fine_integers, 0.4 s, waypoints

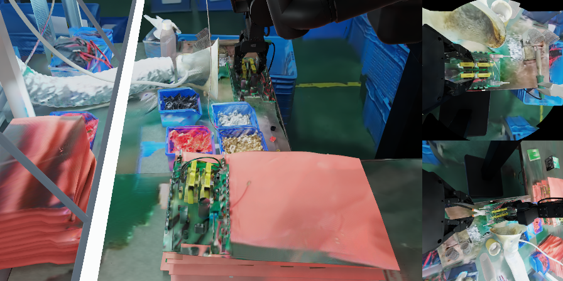R 336 -321 196, 4 49 -87, 100 -8 0, 38. L 351 -116 76, 3 -26 -97, -99 -13 0, 57. Camera 389 1112 800, 6 -76 -64, -100 -7 0
33597,-32130,19562,-20166,-18542,-5325,3824,35118,-11621,7555,22209,-19494,2893,5665

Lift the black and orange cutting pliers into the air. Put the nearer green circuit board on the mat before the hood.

33618,-32105,19575,-20158,-18552,-5321,0,35138,-12208,4970,22186,-19482,2917,1603
